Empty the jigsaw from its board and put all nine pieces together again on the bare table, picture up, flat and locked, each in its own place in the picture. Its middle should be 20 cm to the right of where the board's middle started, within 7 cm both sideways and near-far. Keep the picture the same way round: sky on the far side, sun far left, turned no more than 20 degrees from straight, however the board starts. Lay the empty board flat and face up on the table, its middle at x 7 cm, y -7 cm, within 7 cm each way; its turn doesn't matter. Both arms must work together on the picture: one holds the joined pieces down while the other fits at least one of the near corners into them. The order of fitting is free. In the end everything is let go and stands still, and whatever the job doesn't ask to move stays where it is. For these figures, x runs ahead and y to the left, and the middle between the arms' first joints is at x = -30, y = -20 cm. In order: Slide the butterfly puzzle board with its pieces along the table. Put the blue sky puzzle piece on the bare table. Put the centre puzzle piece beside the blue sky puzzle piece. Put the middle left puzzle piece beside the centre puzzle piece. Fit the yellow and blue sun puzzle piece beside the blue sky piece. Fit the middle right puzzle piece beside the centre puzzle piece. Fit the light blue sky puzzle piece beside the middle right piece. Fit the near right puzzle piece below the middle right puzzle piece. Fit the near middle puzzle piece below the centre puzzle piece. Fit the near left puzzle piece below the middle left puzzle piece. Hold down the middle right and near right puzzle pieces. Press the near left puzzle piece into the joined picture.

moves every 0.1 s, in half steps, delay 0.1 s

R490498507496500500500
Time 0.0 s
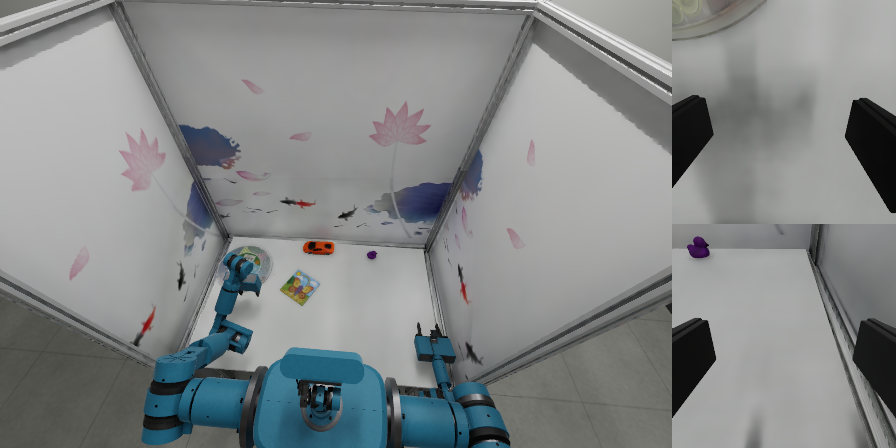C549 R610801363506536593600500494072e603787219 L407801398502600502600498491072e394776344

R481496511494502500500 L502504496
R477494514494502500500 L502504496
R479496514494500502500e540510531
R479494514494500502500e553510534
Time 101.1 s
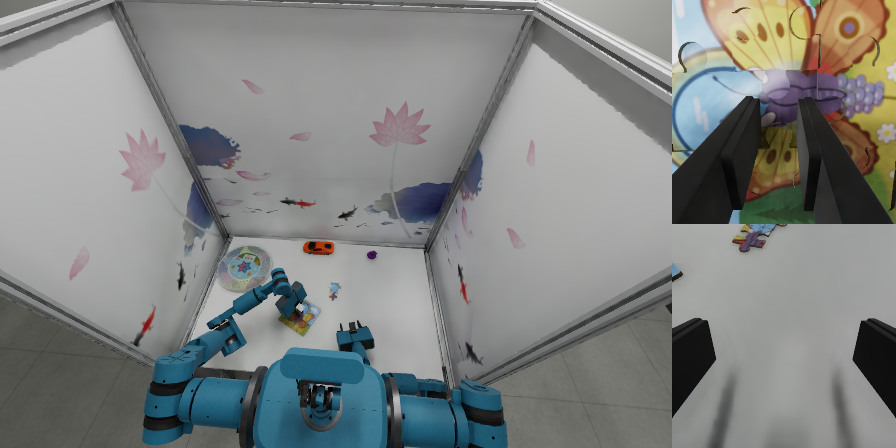C549 R524809366486563577598500518072e602791298 L465820382521597485442500418019e393771350

L500502500500500500487
L498502498
hold
hold
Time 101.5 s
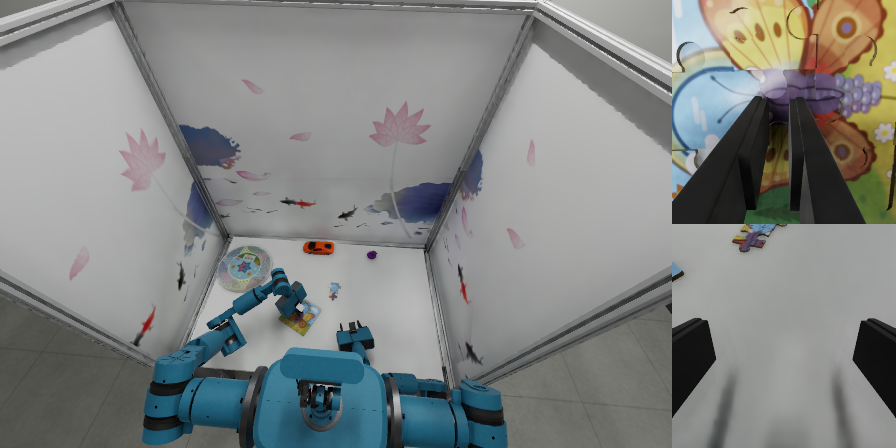C549 R524809366486563577598500518072e602791298 L465820382521597485442500418010e393770350

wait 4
L504498502
L508494501
L506486500
L504478500
L502484502
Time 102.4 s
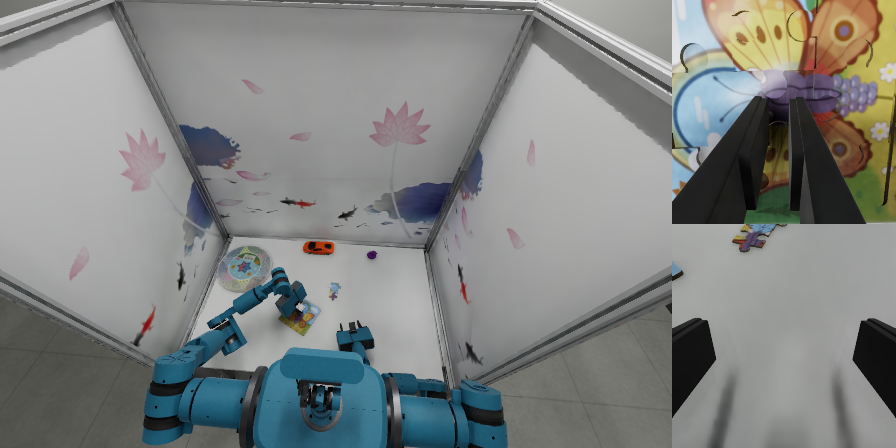C549 R524809366486563577598500518072e602791298 L465818382521597485442500418010e393770351

L502496502
hold
hold
hold
L509496507500496500490
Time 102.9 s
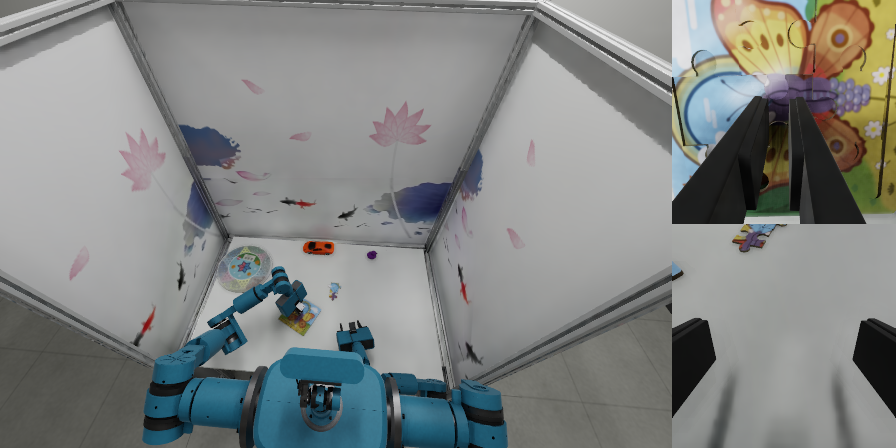C549 R524809366486563577598500518072e602791298 L465817382521597485442500418010e394769352

L519492515500494500490
L521490514500494500490
L521492514500494500490
L523492516500492500490
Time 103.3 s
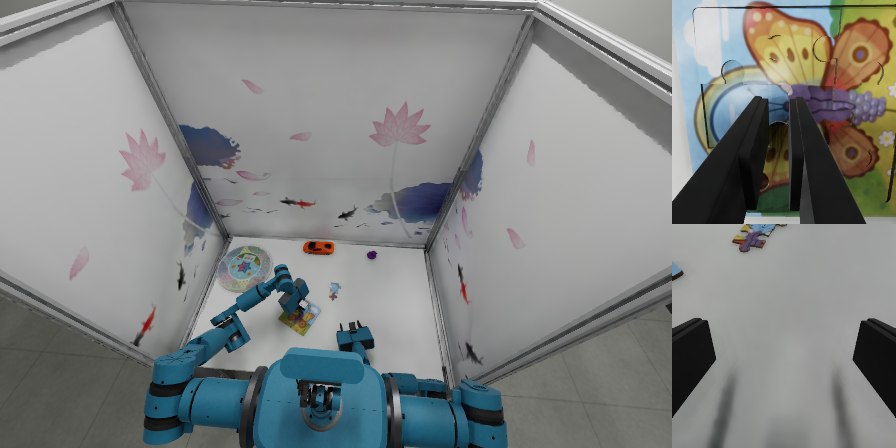C549 R524809366486563577598500518072e602791298 L469816385521597486446499416010e398768353

L523490516500492500490
L519492513500494500490
L519494513500494500490
L523496516500494500490
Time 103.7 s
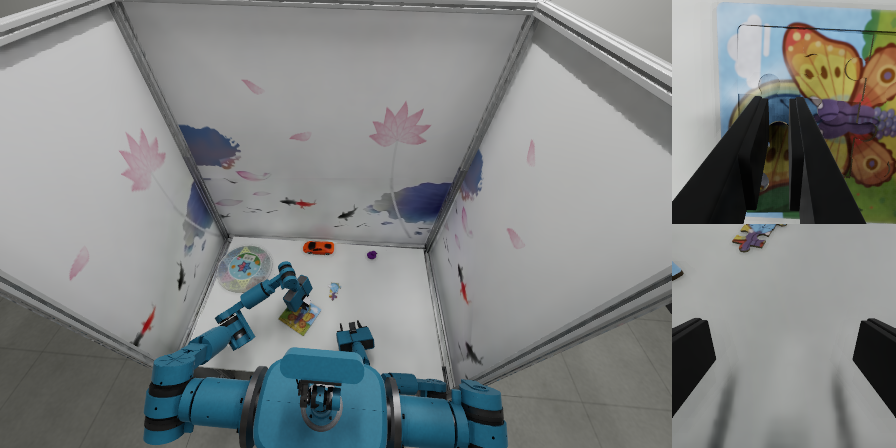C549 R524809366486563577598500518072e602791298 L474814388522597487451499413010e402766355

L523496516500494500490
L523496514500494500490
L523496516500492500490
L523496516500492498490
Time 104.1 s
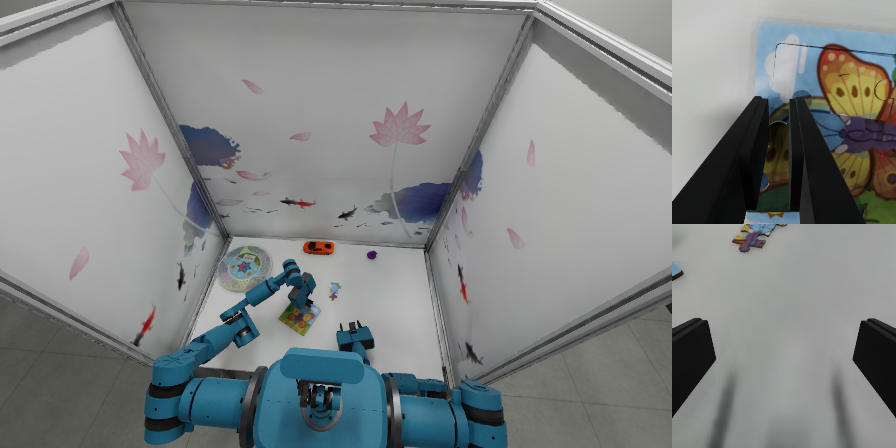C549 R524809366486563577598500518072e602791298 L479813392522597488456499410010e407764356

L523496514500494498490
L523498514500494500490
L523498514500494500490
L523498514500494500490
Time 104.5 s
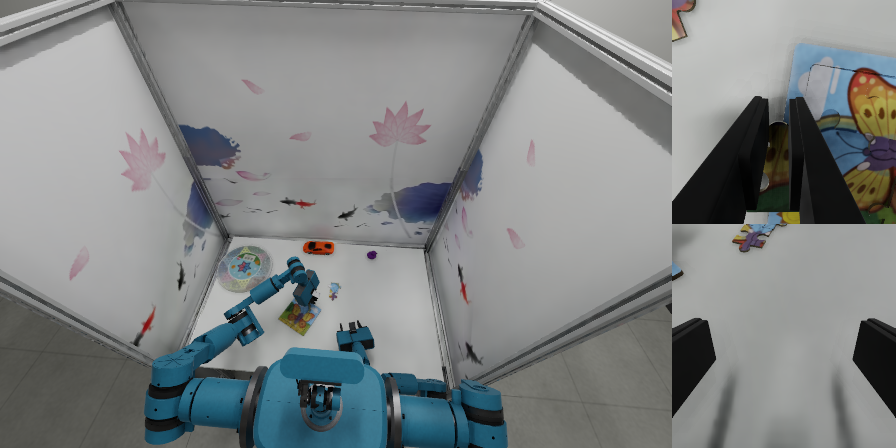C549 R524809366486563577598500518072e602791298 L484813395524597489460500408010e411762357

L523498516500492500490
L523498514500492500490
L523498514500494500490
L521498514500494500490e511478513
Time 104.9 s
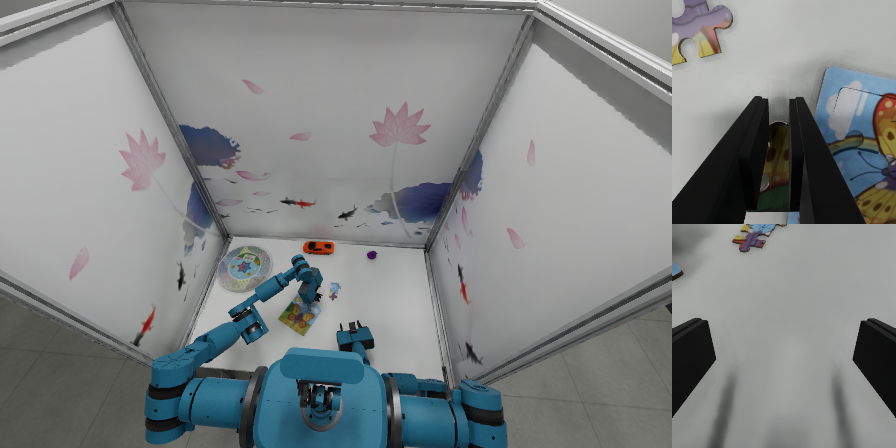C549 R524809366486563577598500518072e602791298 L489813399524597491465499406010e416760359

L523498514500494500490e509478515
L523498516502494500490
L523500516500494500490
L523500514500494500490
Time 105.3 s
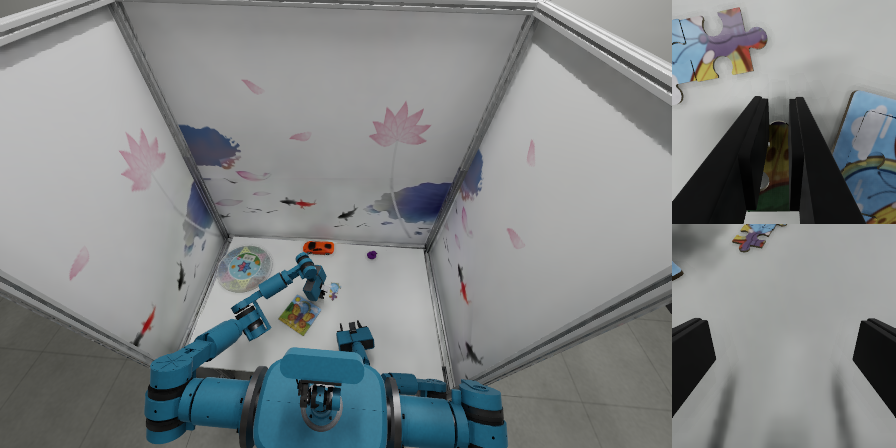C549 R524809366486563577598500518072e602791298 L493813402525597492470500405010e419756361

L523498514500492500490
L523500514500492500490
L521500514e513476511
L521502512500494500490e511476513
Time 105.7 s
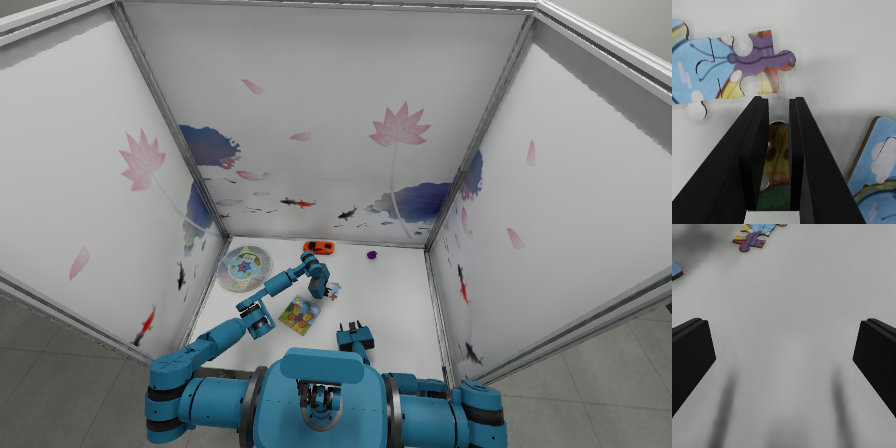C549 R524809366486563577598500518072e602791298 L499813406525596494476500403010e424752362

L517504515500492502490
L517506511
L517504509500496500490
L515502509500494500491
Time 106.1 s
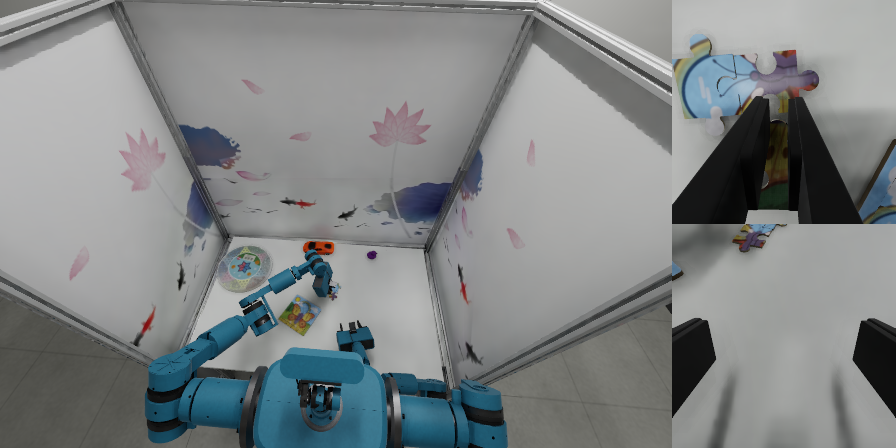C549 R524809366486563577598500518072e602791298 L502814408525597494479500402000e427749363

L513502507500496500506
L513502507500498500506
L500500500500500500505
L500500500
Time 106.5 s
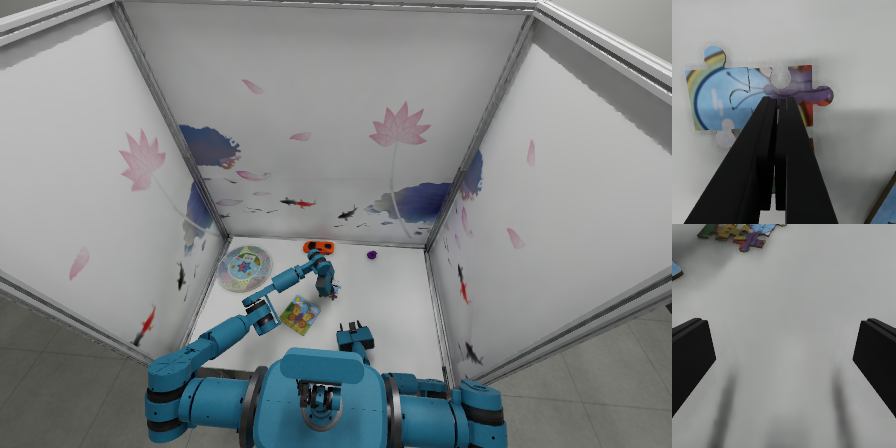C549 R524809366486563577598500518072e602791298 L504814409525597495481500402001e430748363

L502502502
L500500500
hold
hold
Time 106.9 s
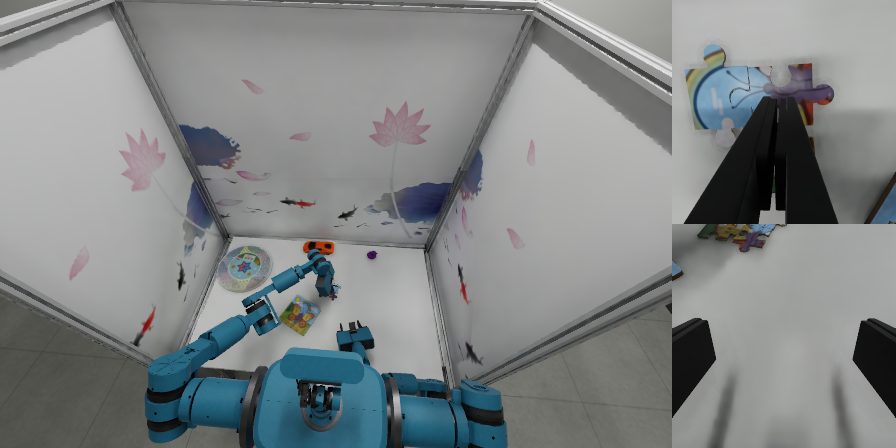C549 R524809366486563577598500518072e602791298 L504815409525597495481500402001e429748363

hold
L500488500500500500540
L498478498500500500540
L498482500500498500540
L498480500500498500540
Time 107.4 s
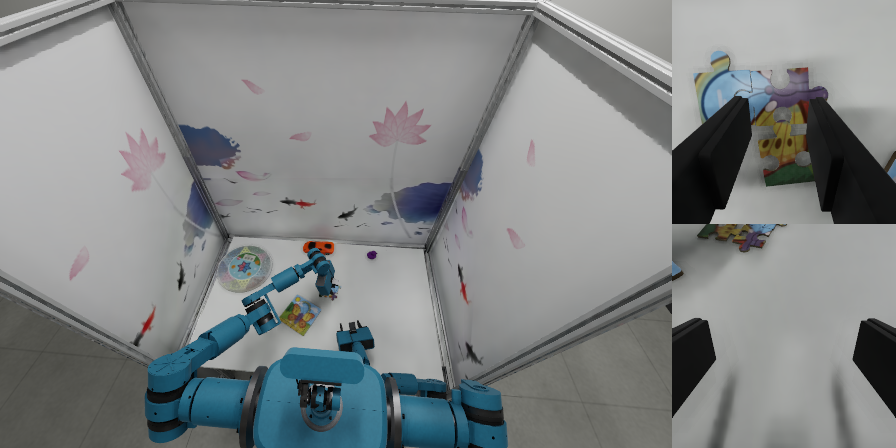C549 R524809366486563577598500518072e602791298 L504811409525597495482500402045e429747364

L500474500500500500526
L500480502500500500511e491484511
L500492502e491488509
hold
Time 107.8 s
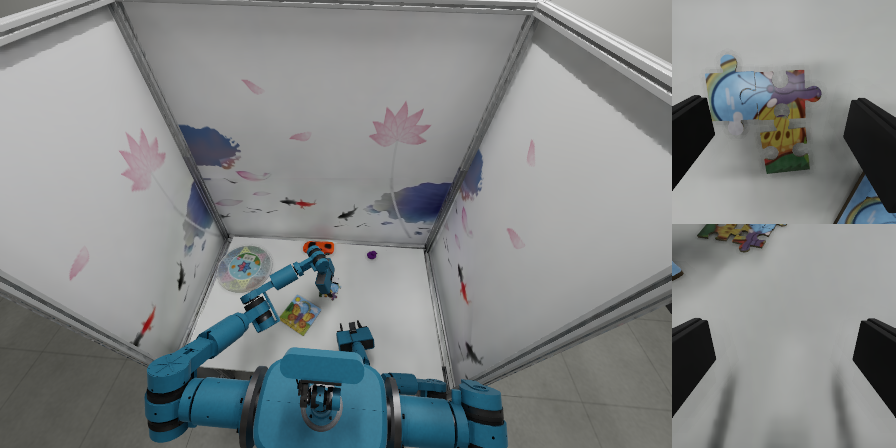C549 R524809366486563577598500518072e602791298 L504807409525597495482500402071e428745365

hold
hold
L494508500500498500472
L490516501500498500472
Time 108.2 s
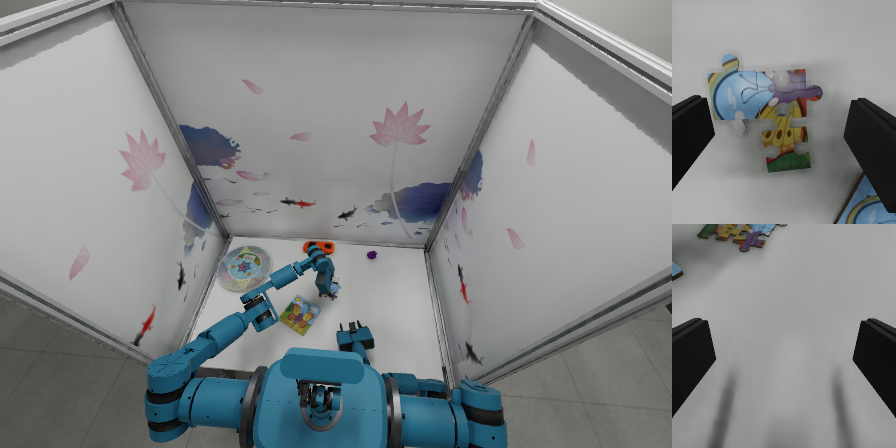C549 R524809366486563577598500518072e602791298 L504808409525597495482499402059e428745365

L488520501500496500484
L488518501
L490516501500498500500
L492512503
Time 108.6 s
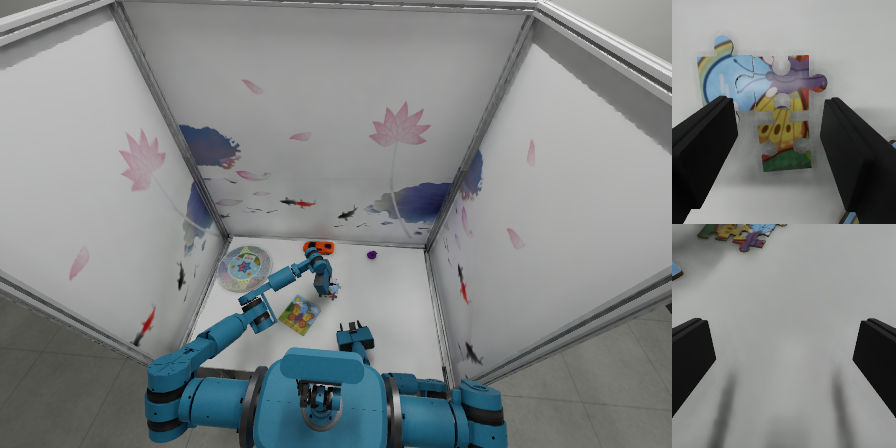C549 R524809366486563577598500518072e602791298 L501811410525597496485500401044e426747364

L496510500500498500500
L498512500
L498514500500498500500
L498512500
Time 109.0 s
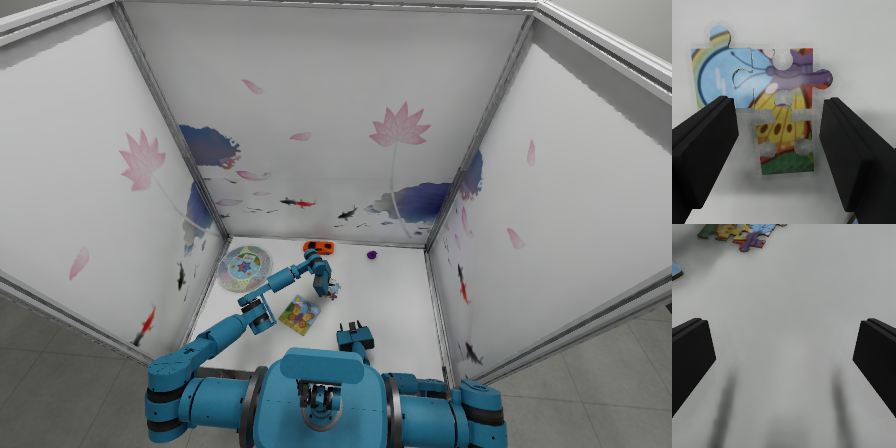C549 R524809366486563577598500518072e602791298 L501814410526597496486500401044e425749364

L500510498500498500500
L500508498
L498508500500498500500
L498508500
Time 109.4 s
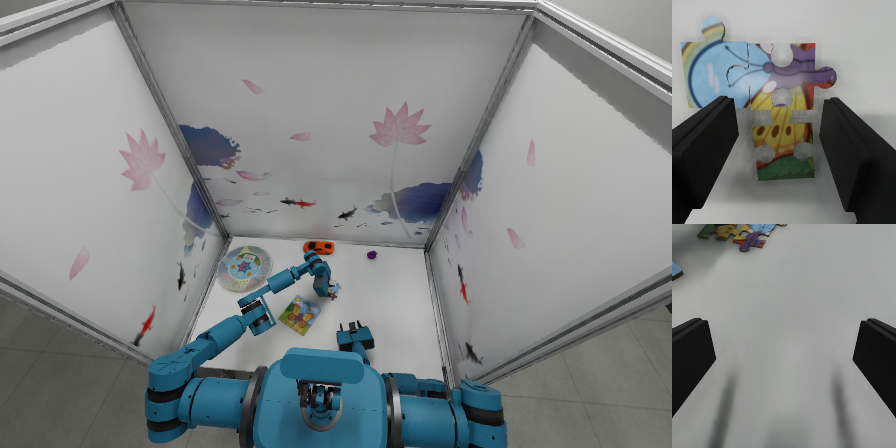C549 R524809366486563577598500518072e602791298 L500816410526597497488500401044e425750363

L500508500
L500506500500498500500
L498506500
L498506500
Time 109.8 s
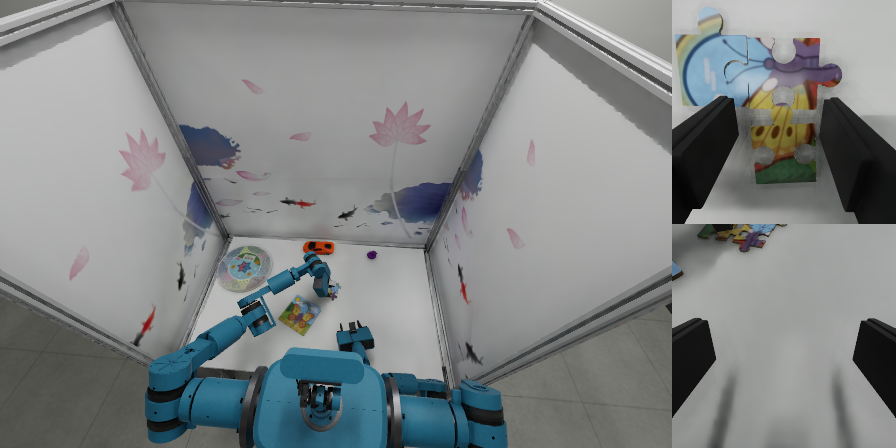C549 R524809366486563577598500518072e602791298 L500817410526597497489500401044e425751363

L500504500
L502504498
L502504498
L502504500
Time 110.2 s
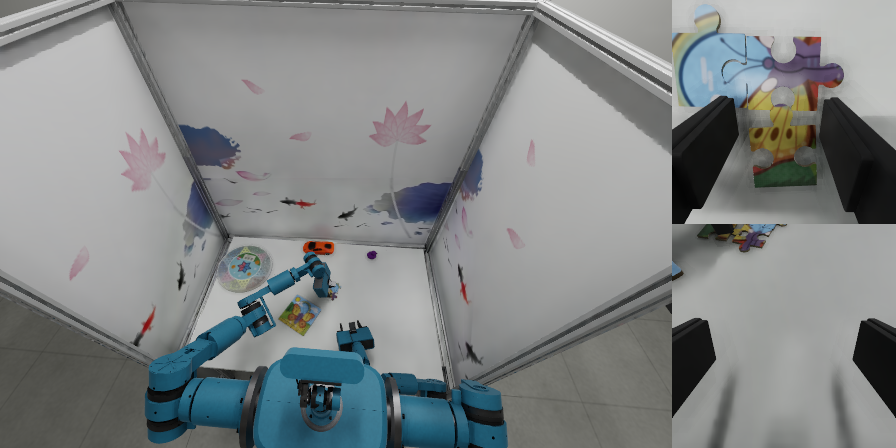C549 R524809366486563577598500518072e602791298 L500818410526597497489500401044e425751363

L504502500
L504502498
L504504498
L504504500
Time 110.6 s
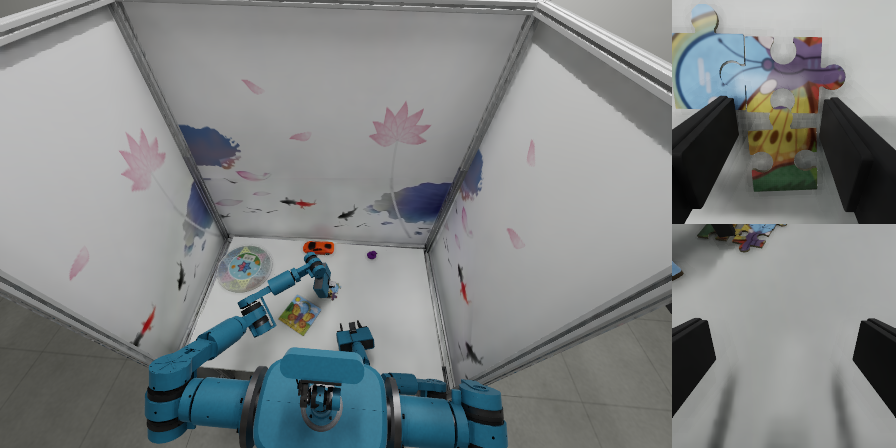C549 R524809366486563577598500518072e602791298 L501819410526597497489500401044e425751362

L504502498
L502502498
hold
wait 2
L502498502500500500473
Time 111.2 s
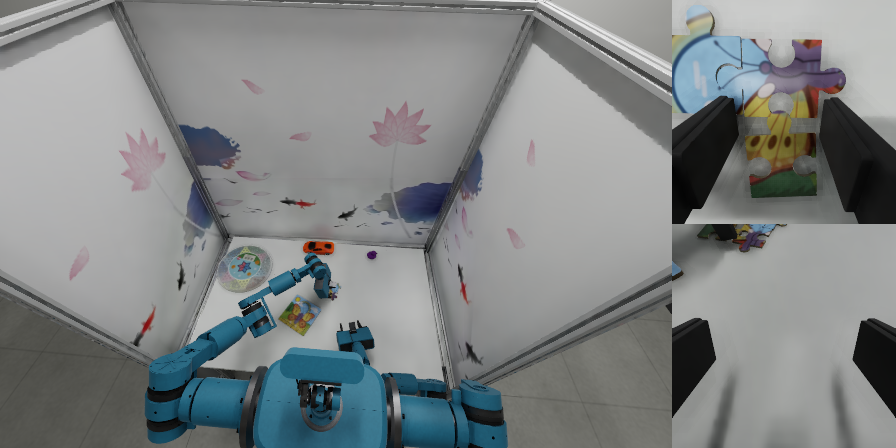C549 R524809366486563577598500518072e602791298 L501819409525597497489500401044e425751362

L504496504500498500473
L504500502500500498485
hold
L500504498
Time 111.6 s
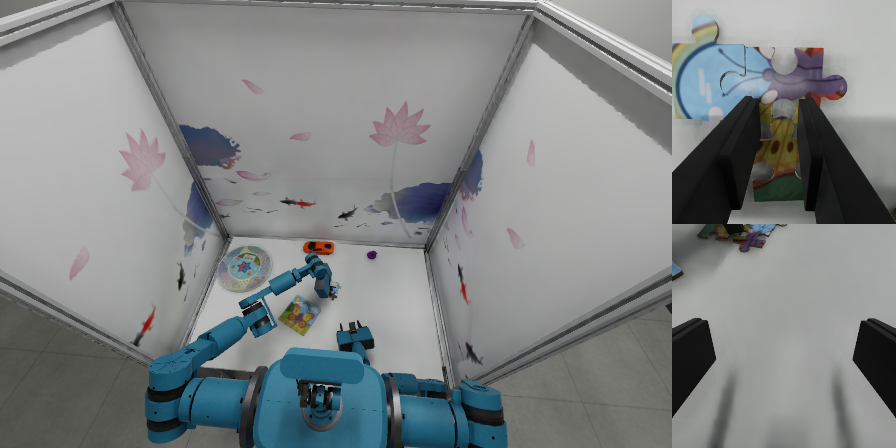C549 R524809366486563577598500518072e602791298 L502819410526596497489500401019e426751362

L500504498
L500504498
L502504498
hold
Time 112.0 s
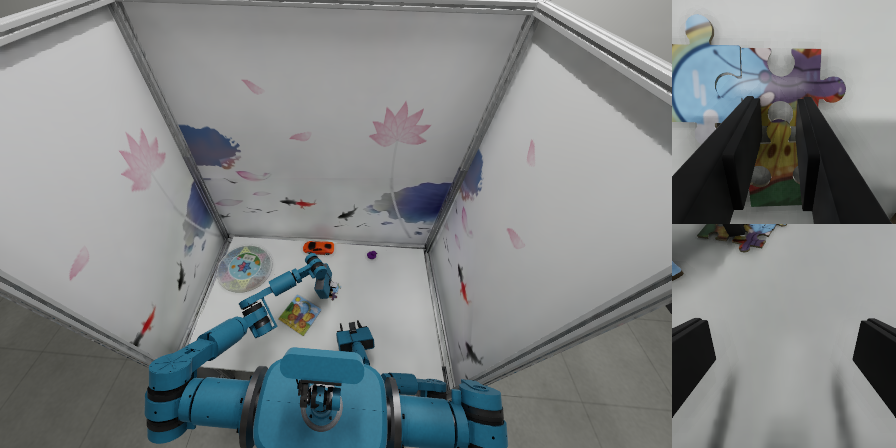C549 R524809366486563577598500518072e602791298 L502820409526596497489500401018e426752362

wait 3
L500502500
L498504500
L498506502
L498506502
L498504500
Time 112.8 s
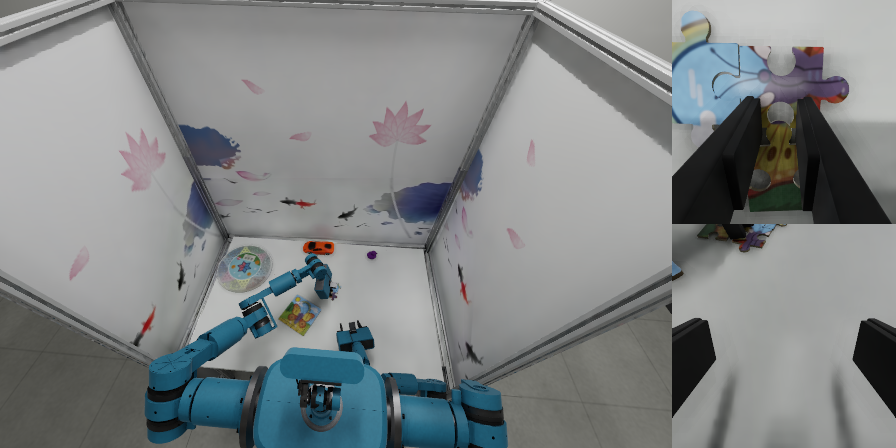C549 R524809366486563577598500518072e602791298 L502821409526596497489500401018e426752362

hold
L502502498
L504502498
L504502498
hold
hold
L500504500
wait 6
L500506500
L500506500
L502506498
L502506498
L500506500
L502506500
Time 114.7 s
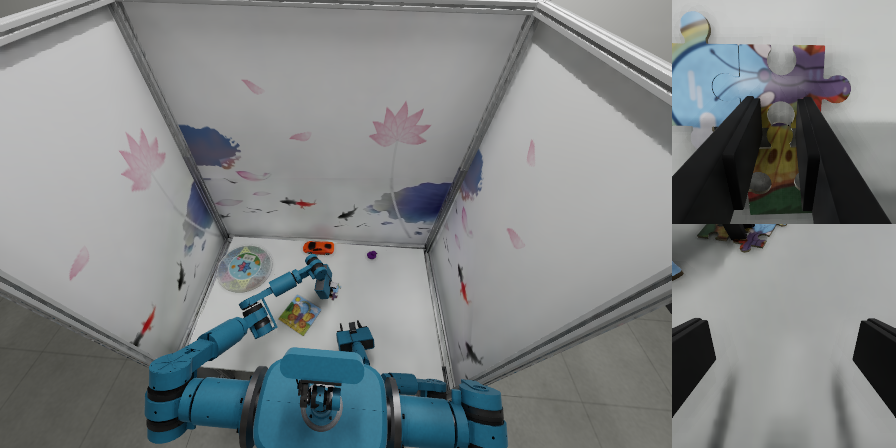C549 R524809366486563577598500518072e602791298 L502821409526596497489500401018e426752362

L502506500
L500506500
L500506500
L500506500
L502506500
L502506500
L502506500
L502506500
L500506500
L500506500
L500508500
L502508500
L502508500
L502510500
L500500500
L500500500500500500500
L498500500
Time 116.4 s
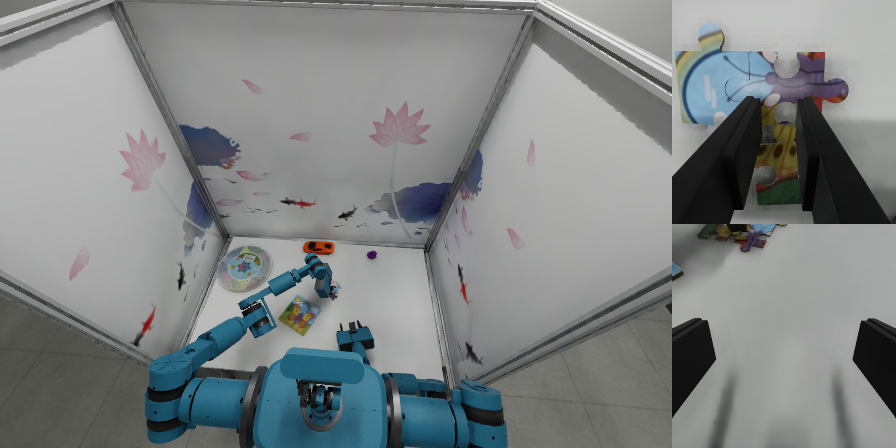C549 R524809366486563577598500518072e602791298 L502819410527596498489501401018e425752362

L500492500
hold
hold
hold
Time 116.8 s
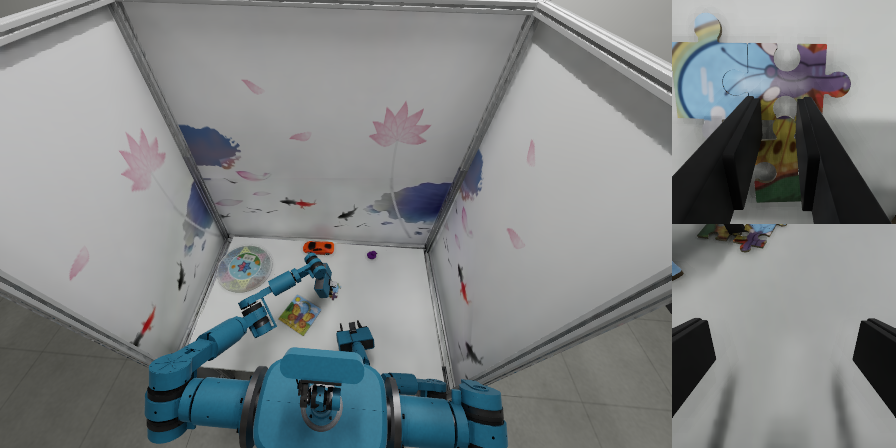C549 R524809366486563577598500518072e602791298 L502819410527596498489501401018e425752362

L500502498
L500504498
L500504498
L500504496
L500506496
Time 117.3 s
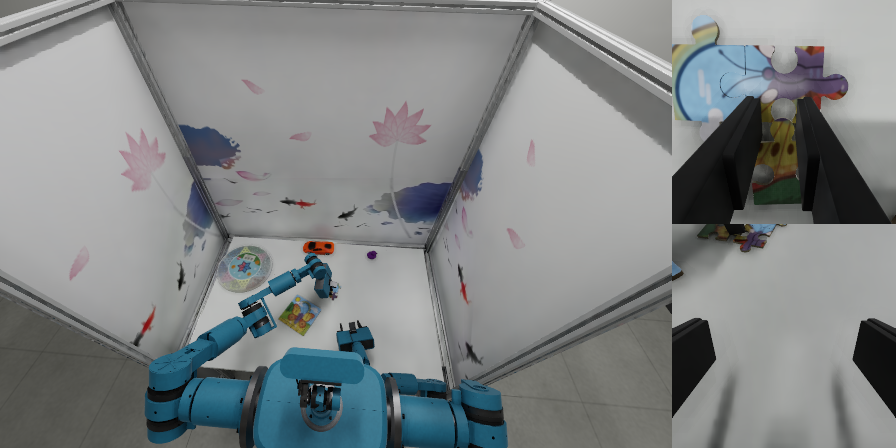C549 R524809366486563577598500518072e602791298 L502819410527596498489501401018e425752362

L500506496
L498504498
hold
hold
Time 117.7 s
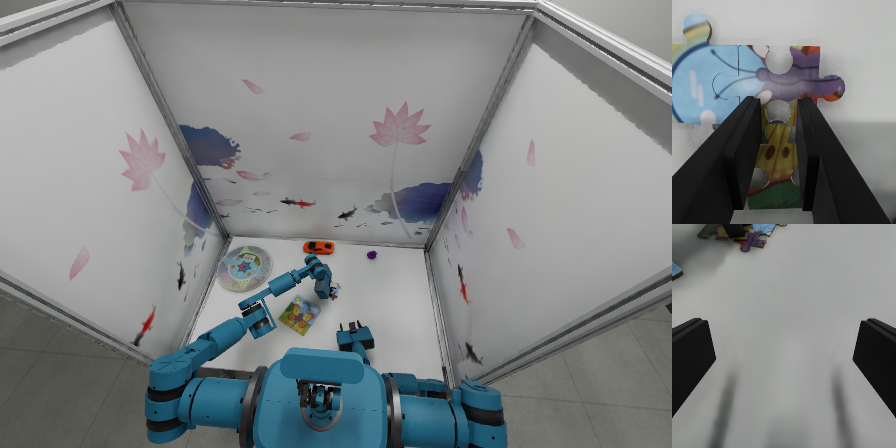C549 R524809366486563577598500518072e602791298 L502820409527596498489500401018e425752362

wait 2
L502500500
L504502500
L504502498
L504502498
L504502500
hold
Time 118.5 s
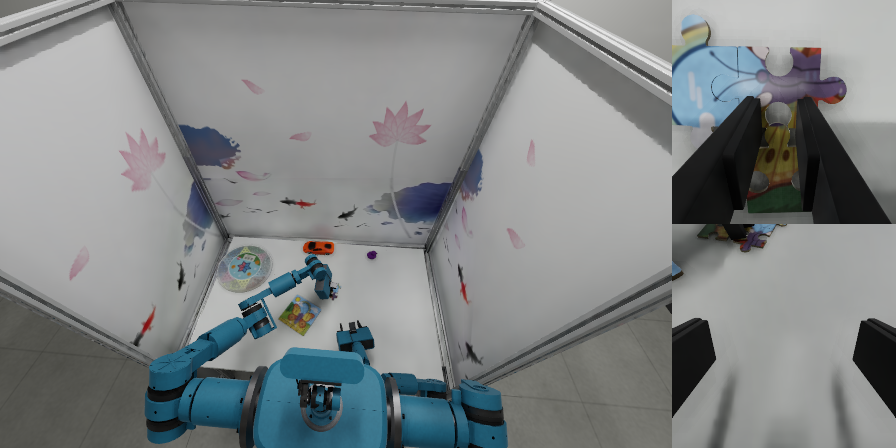C549 R524809366486563577598500518072e602791298 L503820409527596498489501401018e425753362

L502502500
L502504500
L500504500
hold
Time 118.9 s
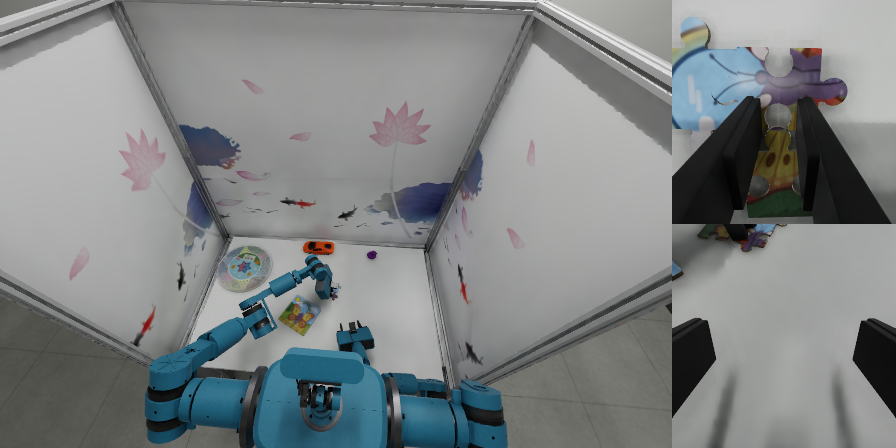C549 R524809366486563577598500518072e602791298 L503821409527596498489501401018e426753361

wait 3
L498500498
L496500498
hold
L496500500
L496500500
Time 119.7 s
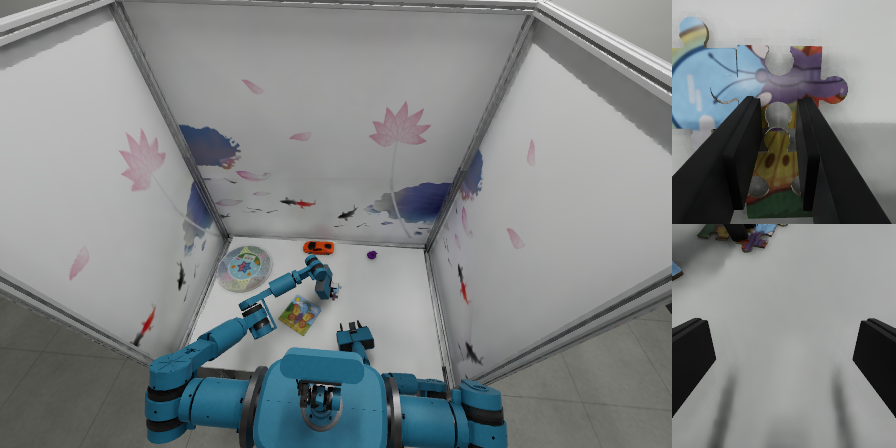C549 R524809366486563577598500518072e602791298 L503821409527596498489501401018e425753361

L496502502
L498502502
L498504500
L500504500
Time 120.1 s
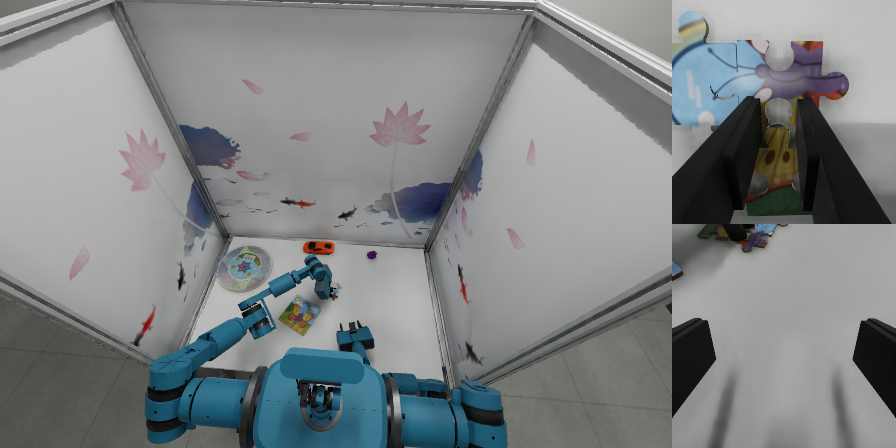C549 R524809366486563577598500518072e602791298 L502821409527596498489501401018e425753361

hold
hold
hold
hold
hold
L498498500
L496494502
L496498502
L498502500
L500504498
L500504500
hold
L500502500
L502504498
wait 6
L500504500
L500506500
L502506500
L500506500
L500506500
L502506500
L502506500
L500506500
L500506500
L502506500
L502504500
L502506500
L500506500
L500506500
L502506500
L500506500
L500506500
L500508500
L500508500
L502508500
L502508500
L502508500
L502508500
L500510500
L500508500
L502508500
L502508500
L500508500
L502508500
L502508500
L500510500
L500508500
L502508500
L502508500500500500488
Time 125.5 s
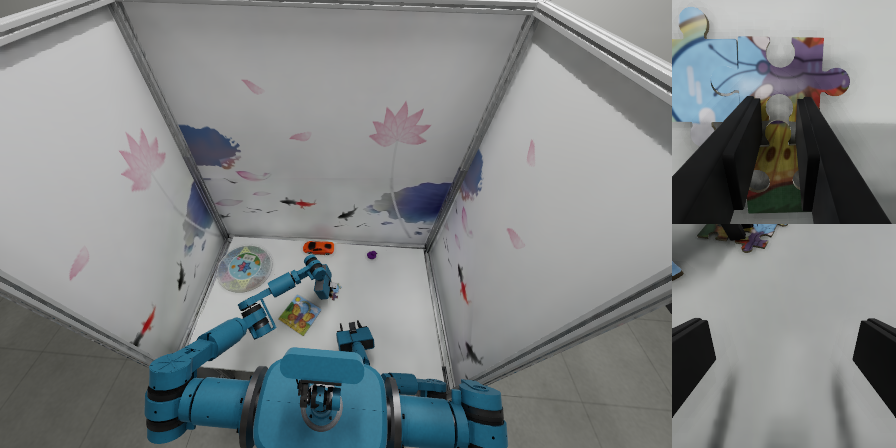C549 R524809366486563577598500518072e602791298 L502821409527596498489501401018e425753361

L500508500500500500488
L500504500500500500495
L496510496
L500500500500500500500
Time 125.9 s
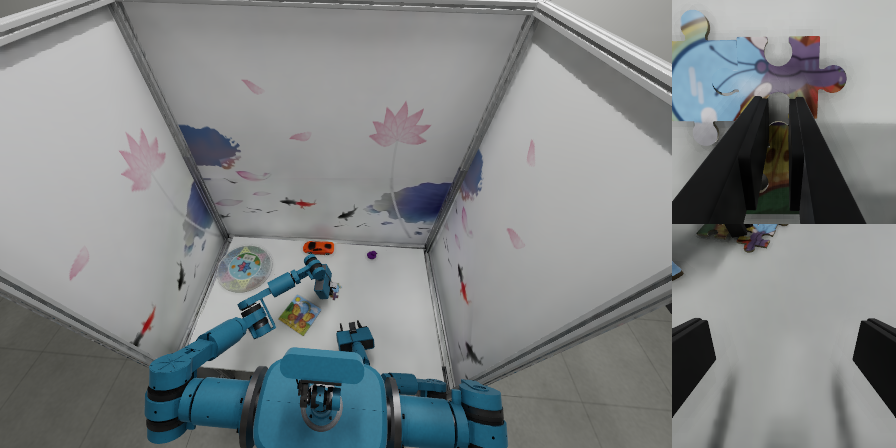C549 R524809366486563577598500518072e602791298 L502821409528596498489501401010e424753362

L500500500
L498506500
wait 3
L500500500500500502514
L500500500500500502508
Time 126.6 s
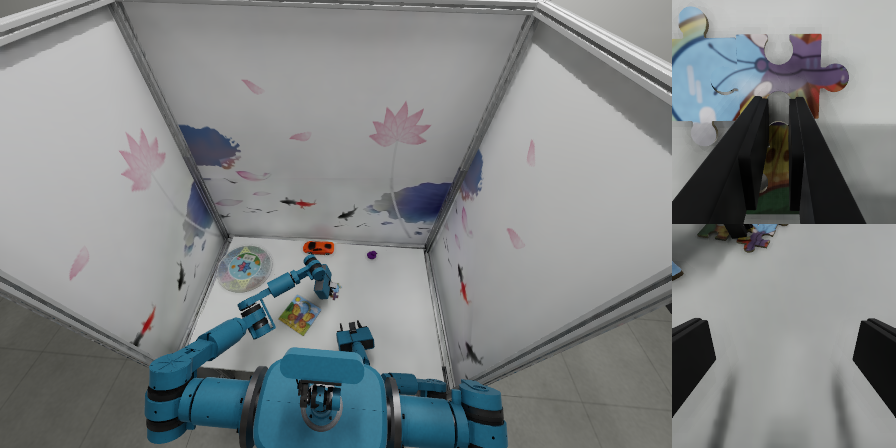C549 R524809366486563577598500518072e602791298 L502821410528596499489502401018e424753361

hold
hold
hold
hold
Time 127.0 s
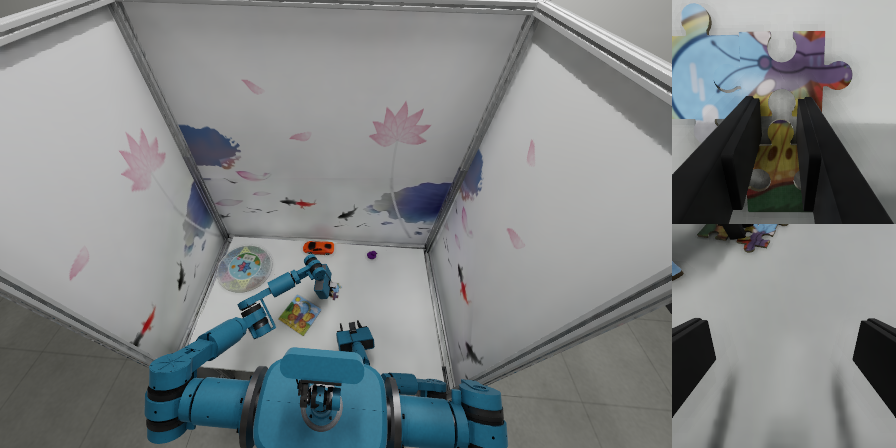C549 R524809366486563577598500518072e602791298 L502821410528596498489501401018e425753362

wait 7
L498502500
hold
hold
hold
hold
hold
hold
L498500500
L498498498
L500496498
L500498498
L502502498
L504504498
L502502498
L498502498
L498504500
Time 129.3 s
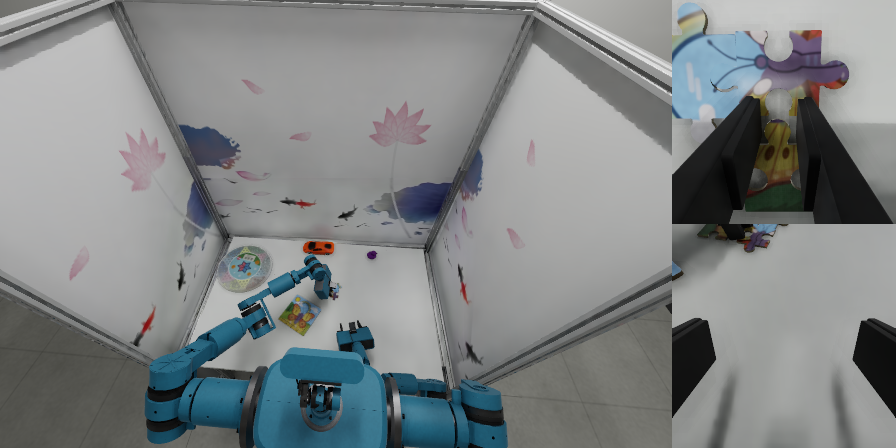C549 R524809366486563577598500518072e602791298 L502821409527596498489501401018e424753361

L498506500
L498504500
L502504500
L504506498
L502504498
L502506500
L502506500
L502504498
L500506500
L502506500
L502506498
L502506498
L502504500
L502504500
L500506500
L500506500
L500506498
L502502500
L504500500
L500498500
L496496500
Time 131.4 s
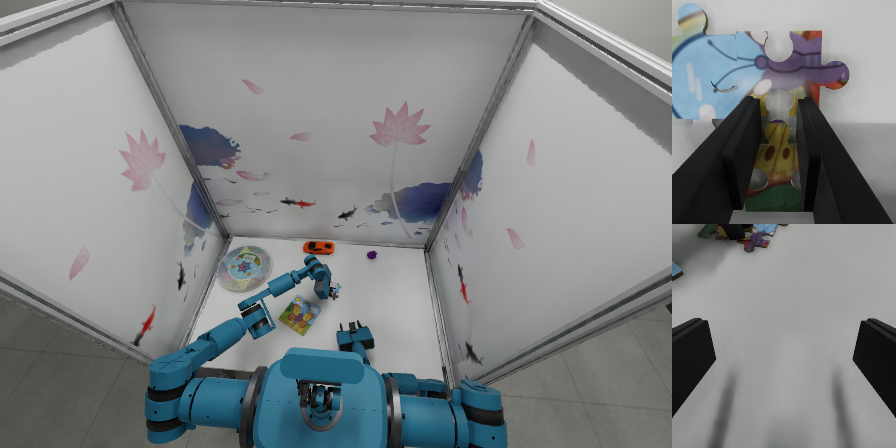C549 R524809366486563577598500518072e602791298 L502821409527596498489501401018e425753361

L498498500
L504502500
L504502500
L500502500
L498504500
L498504498
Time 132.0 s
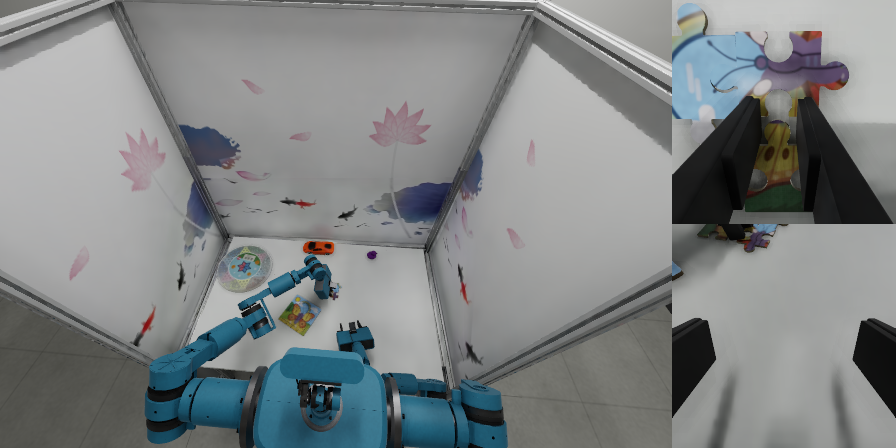C549 R524809366486563577598500518072e602791298 L502821409527596498489501401018e425753362

L498506498
L500500500
L500500500
L506500500
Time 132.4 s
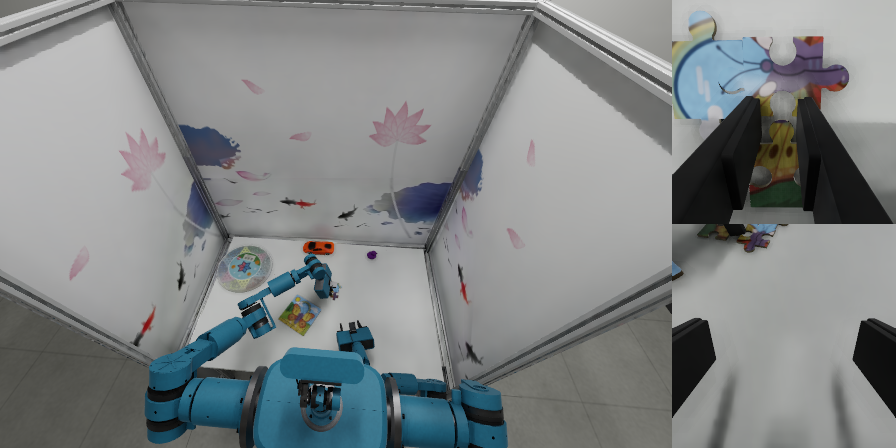C549 R524809366486563577598500518072e602791298 L502821410527596498490501401018e425752362

L504492500
L502496500
hold
hold
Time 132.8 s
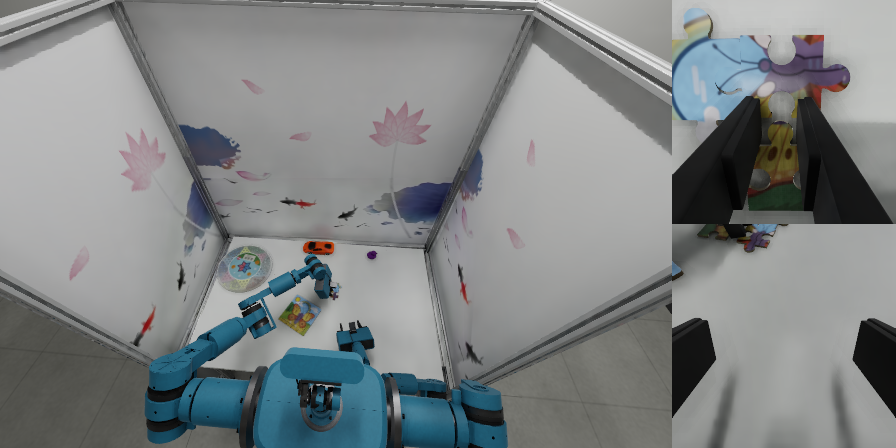C549 R524809366486563577598500518072e602791298 L502820410527596498489501401018e425752362

L500502498
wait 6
L500504500
L500506500
hold
hold
hold
hold
hold
L498500500
hold
hold
hold
hold
hold
L500500500500500500490
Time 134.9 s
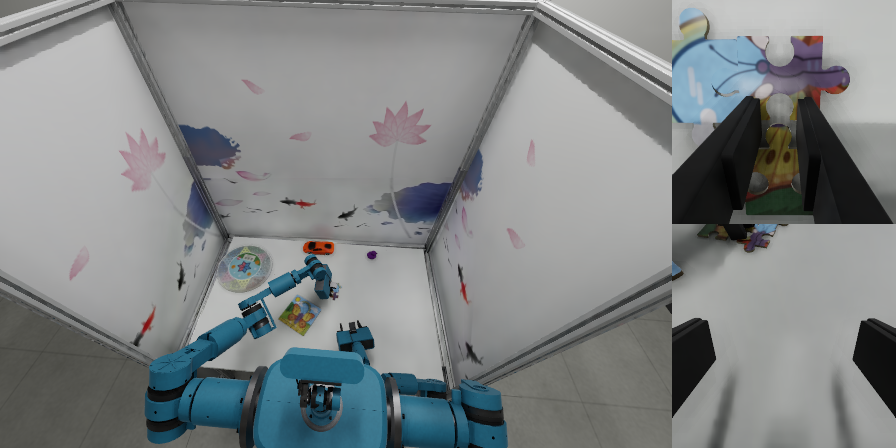C549 R524809366486563577598500518072e602791298 L502821410527596498490501401018e425753362

L498500500500500500490
hold
hold
hold
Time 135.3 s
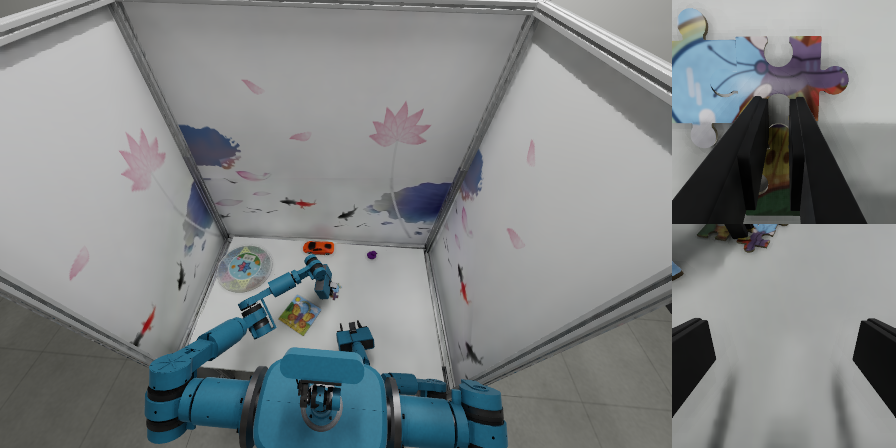C549 R524809366486563577598500518072e602791298 L502821409528596498489501401010e425753362

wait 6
L498500498
L502494498
L504488500
L504490500
L502496500
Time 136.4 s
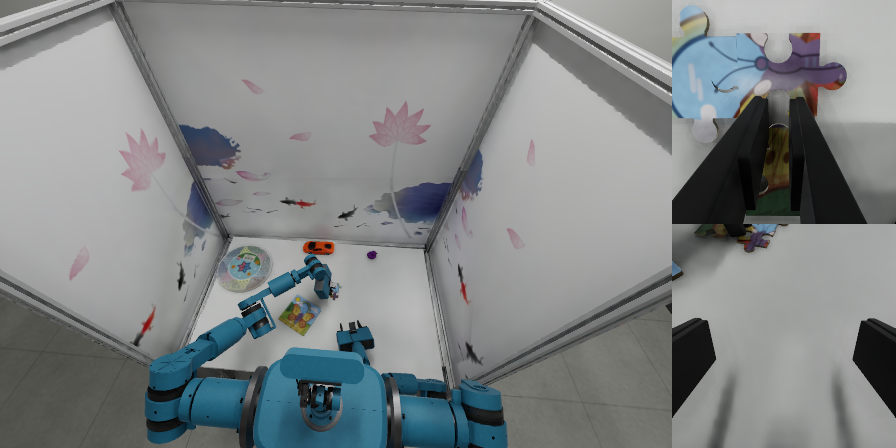C549 R524809366486563577598500518072e602791298 L502820409527596498490501401010e425753362

hold
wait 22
L502500502
L504500502
L506500500
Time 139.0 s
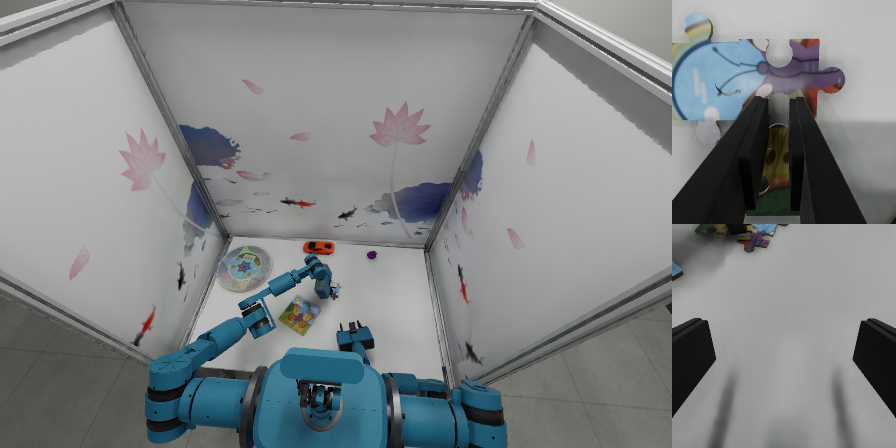C549 R524809366486563577598500518072e602791298 L503819409527596498490501401010e425752362

L506500500
L506500500
L506500500
L506500500
